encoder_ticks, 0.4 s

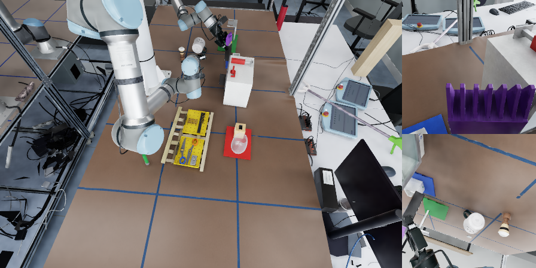R joints 30 -74 107 -14 118 -191, 315 -68 273, -1 89 -46, -94 -16 -29, 64. L joints -31 -105 -108 -134 -76 -45, 520 193 191, 66 -34 -67, -44 -90 2, 43. Camera 422 -1125 1014, -3 57 -82, 100 8 1
2390,1203,3269,1888,3396,-120,64,1698,854,817,519,1178,1538,43

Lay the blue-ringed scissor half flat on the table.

2390,1203,3269,1888,3396,-120,64,1623,823,836,727,1205,1317,3
